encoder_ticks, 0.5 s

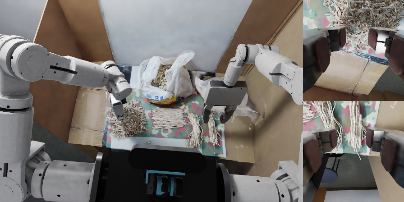R joints 39 99 87 83 8 60 -3, 359 -271 132, -23 -4 -97, 1 -100 4, 70. L joints 145 -97 -118 -99 -145 33 18, 376 210 87, 0 0 -100, -95 -30 0, 56. Camera -27 34 1266, 38 1 -93, 8 -100 2
2487,3175,3037,2992,2135,2725,2013,70,3696,941,710,917,396,2426,2250,56

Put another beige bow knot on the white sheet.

2487,3175,3037,2992,2135,2725,2013,70,3696,941,710,917,396,2426,2250,55
